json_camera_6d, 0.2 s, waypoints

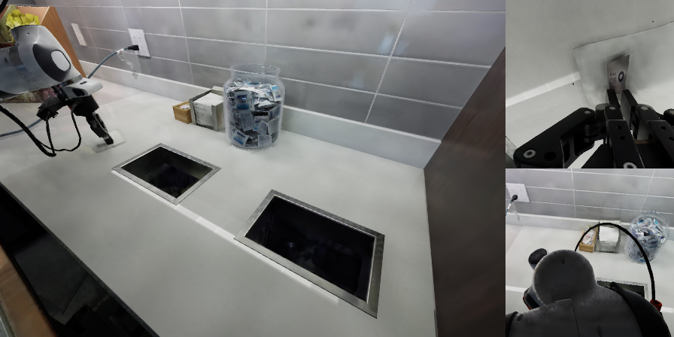R -527 -104 750, 15 75 65, -55 -48 68, 11. Camera 403, 2 -79 -61
{"arm": {"position": [-0.527, -0.104, 0.750], "rotation": [-0.820, 0.458, -0.343, -0.553, -0.482, 0.680], "gripper": 0.011}}

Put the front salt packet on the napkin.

{"arm": {"position": [-0.526, -0.117, 0.762], "rotation": [-0.803, 0.489, -0.341, -0.574, -0.480, 0.663], "gripper": 0.000}}
